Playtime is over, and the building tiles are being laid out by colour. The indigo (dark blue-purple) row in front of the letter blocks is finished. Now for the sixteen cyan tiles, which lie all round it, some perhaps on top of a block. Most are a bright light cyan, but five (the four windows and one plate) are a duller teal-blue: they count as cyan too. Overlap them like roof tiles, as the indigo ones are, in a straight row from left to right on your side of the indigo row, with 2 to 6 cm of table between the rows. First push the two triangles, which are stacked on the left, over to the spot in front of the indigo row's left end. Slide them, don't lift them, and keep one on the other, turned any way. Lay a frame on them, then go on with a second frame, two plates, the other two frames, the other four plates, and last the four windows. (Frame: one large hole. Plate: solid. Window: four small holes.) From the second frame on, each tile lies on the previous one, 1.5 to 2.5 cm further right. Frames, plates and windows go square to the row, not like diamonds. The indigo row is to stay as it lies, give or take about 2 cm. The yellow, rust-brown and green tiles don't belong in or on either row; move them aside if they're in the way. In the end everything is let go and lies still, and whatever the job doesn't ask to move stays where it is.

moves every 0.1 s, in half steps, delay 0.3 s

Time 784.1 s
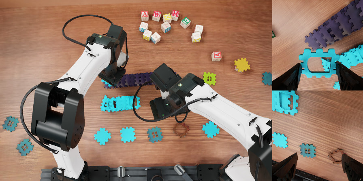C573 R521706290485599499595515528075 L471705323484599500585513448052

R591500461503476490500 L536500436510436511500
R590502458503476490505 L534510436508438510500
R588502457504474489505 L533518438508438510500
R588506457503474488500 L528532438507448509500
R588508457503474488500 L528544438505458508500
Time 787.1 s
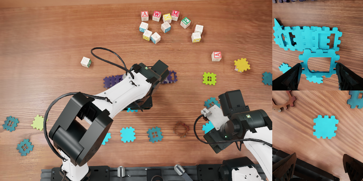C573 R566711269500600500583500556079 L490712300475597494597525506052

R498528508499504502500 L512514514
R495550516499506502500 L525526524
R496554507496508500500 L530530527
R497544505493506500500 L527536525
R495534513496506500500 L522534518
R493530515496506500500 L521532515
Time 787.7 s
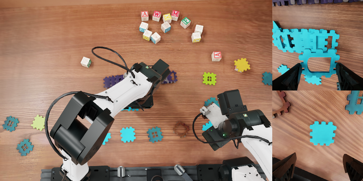C573 R566717272500600502584499555079 L492713302476597495597524506052

R494526510495506501500 L519530511
R497520505496506500500 L517526510
R495518504496504500500 L515522509
R495518504 L515522507
R497518505 L513522505
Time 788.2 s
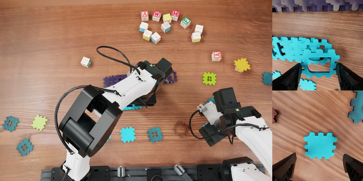C573 R565723276500600502585499553079 L494717304476597495597525506052

R496516502 L513522505
R497514501 L512520503
R497514501 L511518502
R497510498 L512516503
R498508496 L511516504
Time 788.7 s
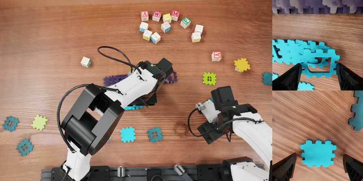C573 R565725278500600502585499553079 L494718305476597495597524506052

R499506495 L511514504
R499506495 L506512501
R498506496 L504506500
R498506496 L504502500
R498506496
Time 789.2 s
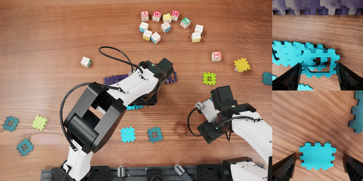C573 R565726278500600502585499553079 L495720306475597494597525506052

R498506496
R499506495
R499506495
R498506496 L504500500
R496506495 L507500500
R496506495 L505500499
R499506495
R499506495
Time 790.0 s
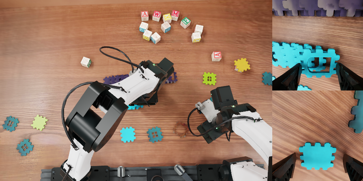C573 R565726278500600502585499553079 L496720306475597495597525507052

R499506495
R498506496
R496506495
R497506493
R499506495
R499506495496504500469 L500500500500500500518
R498506496496504500469 L500500500500500500518
R498506496496504500485 L500500500500500500510
R500506496
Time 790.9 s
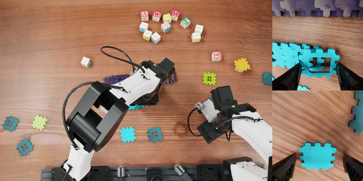C573 R565726278500600502585499553072 L496720306475597495597525507056

R500506496
R500506496
R498494508506502501500 L504484505504500498506
R496482519515502502500 L510466511507500492506
R498458508512502503500 L503440502508500491500
R499436497508504502500 L495416492507502492500
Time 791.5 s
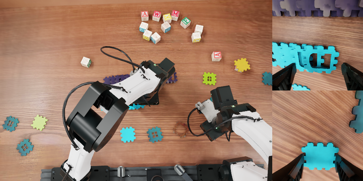C573 R564726278499600501585500553052 L496720306475597495597525507072

R496422491505506503500 L483406478506512490500
R490412508509508505500 L475410471505522487500
R472414523509514508500 L458436454500532488500
R455422529505518510500 L441464434493540491500
R435444538504520512500 L434486428491544492500
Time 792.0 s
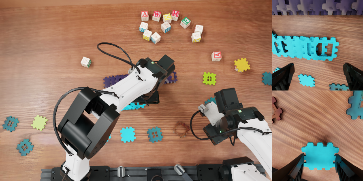C573 R565718274499600503586499552052 L495710305478598498597522506074

R423462543502522513500 L433492429492546490500
R419478542497526512500 L432494434493546489500
R415482545496528514500 L432496434493546489500
R412484550498528515500 L433498432492546490500
R412484550498528515500 L436500431492548490500
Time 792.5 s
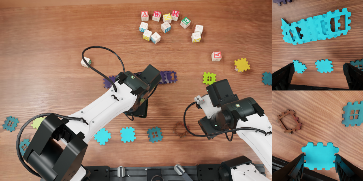C573 R557708278497600503589501546052 L485704293483599501597516483074

R411484547498526515500 L436502431493548489505
R411484547498526515500 L436506429491548488505
R409486546495526516500 L436514429490548489500
R409486546495524516500 L438520428490548489500
R408486545495524516500 L443532428491542492500
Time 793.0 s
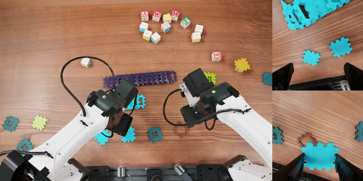C573 R540707287492600501594507533052 L471702280491600502589509456079

R407486547496524514500 L444542429492536493500
R406494544496524514500 L464534448494526494500
R409500543495522516500 L481520465493518496500
R416508536495520513500 L495512481495512497500
R426510530495518513500 L497510482495506497500
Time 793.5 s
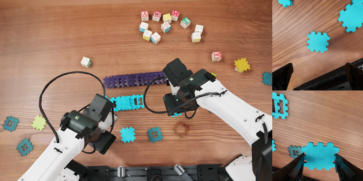C573 R525708296486599500597513520052 L460707269494600501579505439079

R434508524496514511500 L495510481495504497500
R450500517497510510500 L495512481495502497500
R456500515499508509500 L497508486
R456500515500506507500 L498504492
R458502515500504507500 L499502497
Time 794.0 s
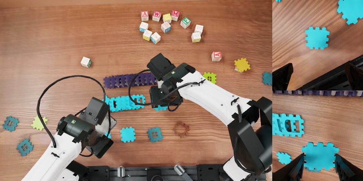C573 R514712301482598498598518510052 L459708268495600500576504435079

R460502513499502506500
R464500513499502506500
R461500514500502507500
R462500512500502507500
R462500512500500507500
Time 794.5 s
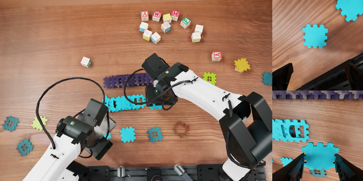C573 R511714302482598498598518508052 L459708267496600499576502435079

R468496511
R473494510
R474492508
R474490508
R474490508
